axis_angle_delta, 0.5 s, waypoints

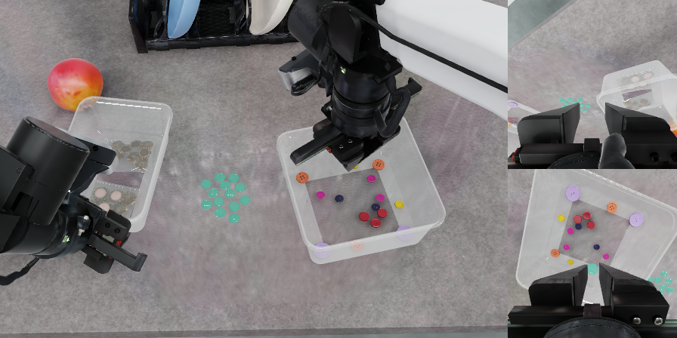R 290 -109 102, 2 -3 -100, -54 84 -3, 13. L 198 167 112, 40 -25 -88, 52 85 0, 29. Camera -116 -11 717, 54 3 -84, 0 -100 -3

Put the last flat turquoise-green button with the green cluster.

right position: -0.1 1.2 0.3; rotation: -0.25 0.87 -0.42 0.3; gripper: 0.5
left position: 0.0 0.0 0.0; gripper: 2.9
